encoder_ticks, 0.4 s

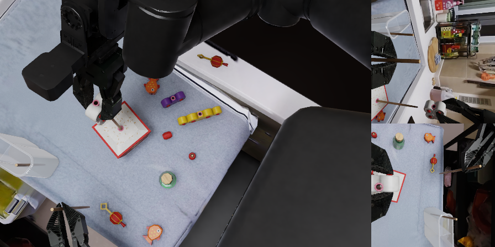R joints -55 -29 56 -121 22 76 92, 411 -17 316, 0 42 -91, 100 2 1, 28. L joints 41 27 8 -128 20 1 -24, 369 177 259, 81 -56 -18, -57 -82 -1, 5. Camera 176 27 926, 12 -19 -97, -84 -55 0
1421,1720,2688,673,2296,2911,3095,28,2515,2357,2136,590,2272,2056,1778,5

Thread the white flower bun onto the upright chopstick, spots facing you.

1433,1708,2693,675,2239,2911,3030,0,2515,2357,2136,590,2272,2056,1778,0
